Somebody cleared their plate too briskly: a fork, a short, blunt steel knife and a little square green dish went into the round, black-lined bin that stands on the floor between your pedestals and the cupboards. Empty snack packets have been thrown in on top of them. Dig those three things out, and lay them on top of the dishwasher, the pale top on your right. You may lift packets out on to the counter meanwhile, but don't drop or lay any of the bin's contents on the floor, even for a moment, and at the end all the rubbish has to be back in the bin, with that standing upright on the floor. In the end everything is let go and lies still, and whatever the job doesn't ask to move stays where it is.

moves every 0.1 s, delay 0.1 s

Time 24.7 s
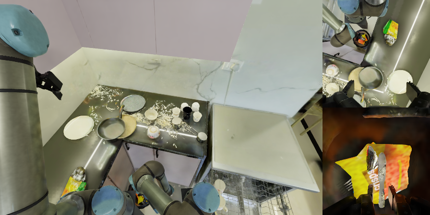C547 R453907330482597519528486595028 L397588342496599512401497491088

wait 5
R504508501498500496500
R507516503496500492500
R507525505495500491500
R504527505497500493500
R502525503498500496500
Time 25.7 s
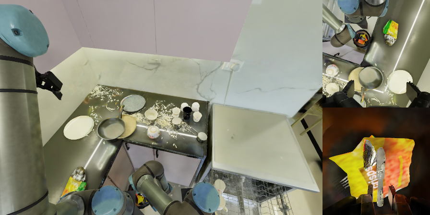C547 R454912332490598515527488595028 L397588342496599512401497491088

R502521501
R501516500
R501513500
R502507499500500500472
R501503498500500500472
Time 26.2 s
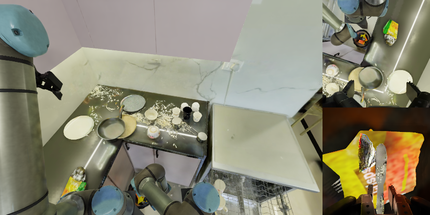C547 R454920333493599514527488596028 L397588342496599512401497491088

R502501498500500500473
R502502498500500500490
R499493498500500500490
R496484498500500500490
R493474498499500501490
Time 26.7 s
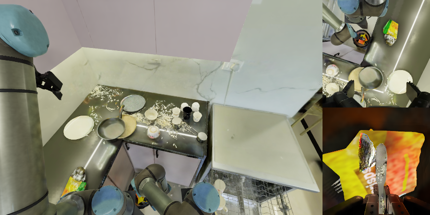C547 R454919333493599514527488595011 L397588342496599512401497491088

R490471500498500502490
R490469499496500502490
R491468500496500501490
R492462500495500499490
R492456500494500497490
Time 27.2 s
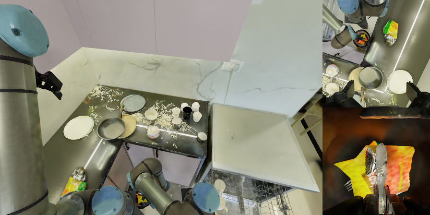C547 R451906332491599510527493596011 L397588342496599512401497491088

R491451499492500496490
R491451499492500497490
R493450499493500498490
R494449500493500499490
R497447500496499499490
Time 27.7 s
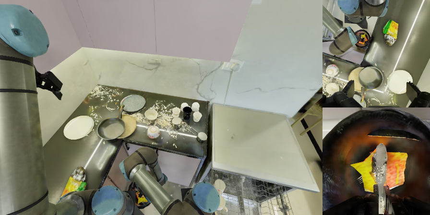C547 R447884331496600499527502596011 L397588342496599512401497491088

R497446501
R499453500
R498460501
R499478501
R499490501
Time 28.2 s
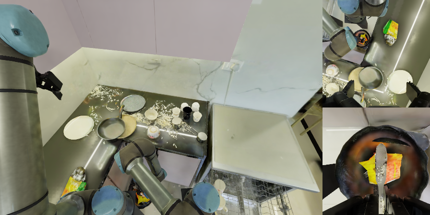C547 R447863331497600496527505596011 L397588342496599512401497491088

hold
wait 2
R501490501
R503480501501498500490
R505461502501496499490
R506452504502494499490
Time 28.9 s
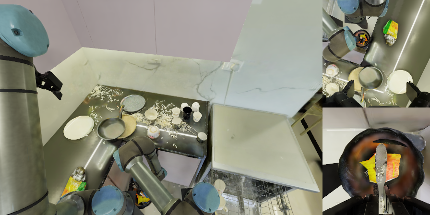C547 R447858331497600497525504597011 L397588342496599512401497491088

R506437505502493498490
R507430505502492498490
R506423505502491498490
R505422504501491499490
R504422503501491499490
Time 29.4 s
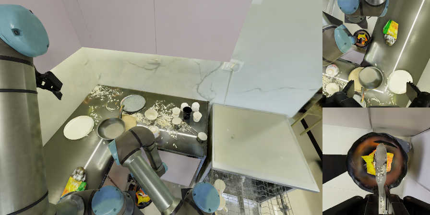C547 R450828333500600499513501599011 L397588342496599512401497491088

R504422503500491500490
R503422502500491500490
R502422502500491500490
R500422502500491500490
R500422502500490500490
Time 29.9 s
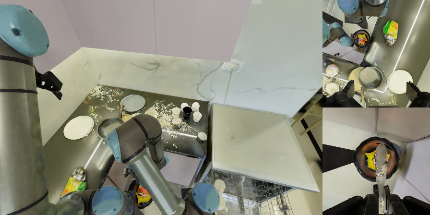C547 R451793334500600500499500600011 L397588342496599512401497491088

R500422501500490500490
R500422501500491500490
R500422501500491500490
R501422501500491500490
R501422501500491500490
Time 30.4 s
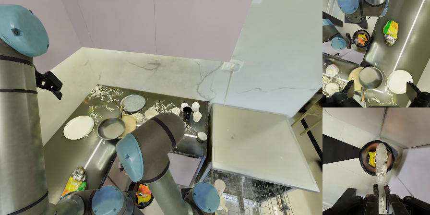C547 R451758335500600499484501599011 L397588342496599512401497491088

R500421502501491501490
R501421503501491501490
R502422503500491500490
R511424507500490500490
R519426511500489500490
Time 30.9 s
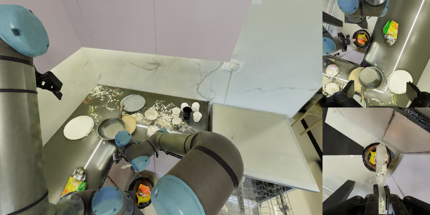C547 R452722336500600500470500595011 L397588342496599512401497491088

R536436519500488500490
R545445524500488500490
R559463529500488500490
R564473532501488500490
R569488533500489500490
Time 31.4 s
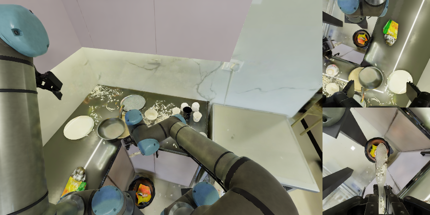C547 R470697345500600500453500588011 L397588342496599512401497491088

R570495533500490500490
R571501533499491500490
R570501533500491500490
R571501532500490500490
R571501530500490500490
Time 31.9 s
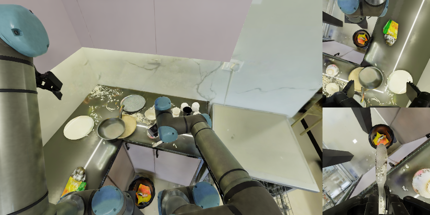C547 R502695361500600500440500580011 L397588342496599512401497491088

R573501527500490500490
R574502525500491500490
R576502521500491500490
R576502518500491500490
R577502512500491500490
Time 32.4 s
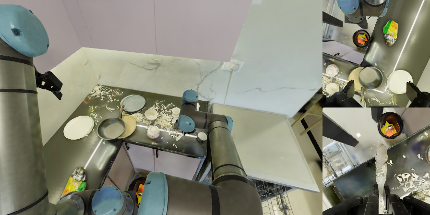C547 R535696373500600500428500570011 L397588342496599512401497491088

R578503509500491500490
R578504504500491500490
R578504501500490500490
R578504498500490500490
R578504497500491500490
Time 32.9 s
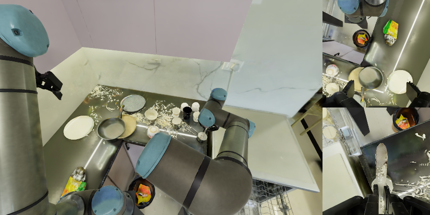C547 R570697376500600500419500558011 L397588342496599512401497491088

R578504496500491500490
R578504495500491500490
R578505495500491500490
R577506495500491500490
R577509496500489500490
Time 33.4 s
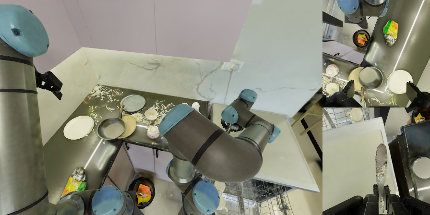C547 R605699374500600500411500546011 L397588342496599512401497491088

R578512496500488500490
R575521497503490502490
R573527498506492504490
R560541501510493507490
R551550503511491508490
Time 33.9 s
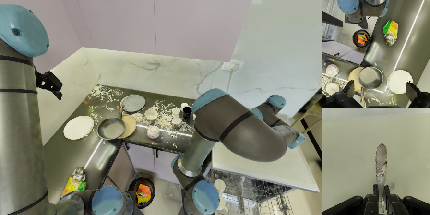C547 R638707373497600504405496531011 L397588342496599512401497491088

R532555502508494506490
R522551501504497502490
R507541500
R502534499
R499524499
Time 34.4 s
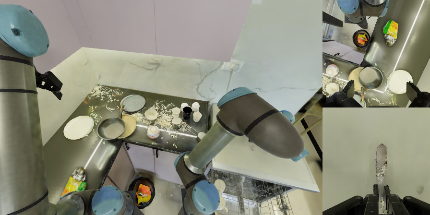C547 R651728374491599513404488524011 L397588342496599512401497491088

R499521499
R500512500
R499506500
hold
hold
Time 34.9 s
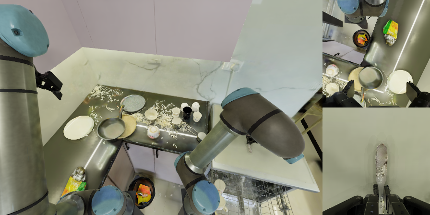C547 R650734374491599513404488524011 L397588342496599512401497491088

hold
R500500500500500501514
R500500500500500501509
R500500500500500500517
R500500499500500500508
R501486497500500500508
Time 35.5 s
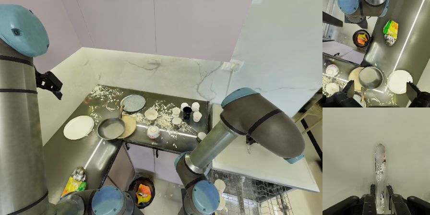C547 R650734374490599513404487524024 L397588342496599512401497491088

R502472496
R496453495498500498511
R489446495496500497511
R475443496494500495531
R467446498493500494521
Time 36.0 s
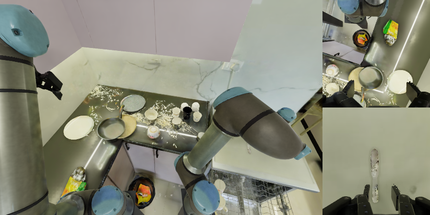C547 R648719372492599510404490525039 L397588342496599512401497491088

R446455500492499494536
R432461501492499495523
R416473504495499497516
R412480505
R409489506
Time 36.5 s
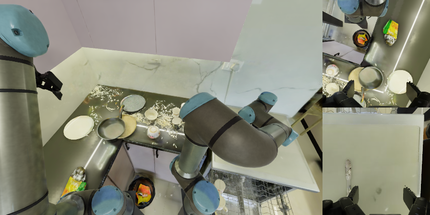C547 R620701372499600500403500524076 L397588342496599512401497491088

R409491506
R409494507
R408494507
R408495506
R408495505
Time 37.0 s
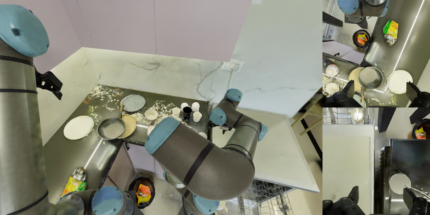C547 R579697375500600500403500524076 L397588342496599512401497491088

R408496500
R408496496
R409497489
R410497485
R411498477
